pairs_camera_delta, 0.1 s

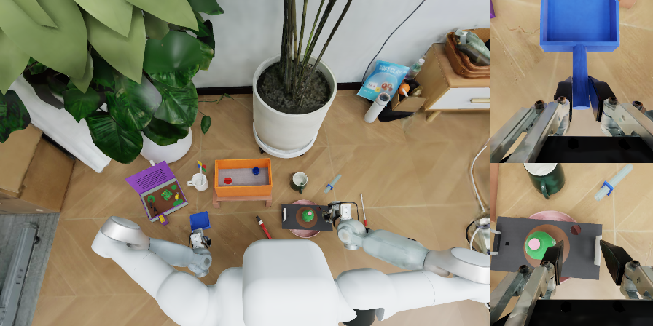R 404 234 1305, 0 -9 100, 100 -4 0, 44. L -216 378 1364, -12 -4 99, 97 -21 10, 17. Camera 1506, -2 -41 -91

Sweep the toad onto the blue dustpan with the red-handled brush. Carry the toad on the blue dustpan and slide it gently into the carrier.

R: position x=+20 y=+17 z=+4 rotation rx=-0.3 ry=+1.2 rz=+1.6 grip=+1 | L: position x=+9 y=+15 z=+15 rotation rx=+1.0 ry=-0.5 rz=-2.1 grip=-17
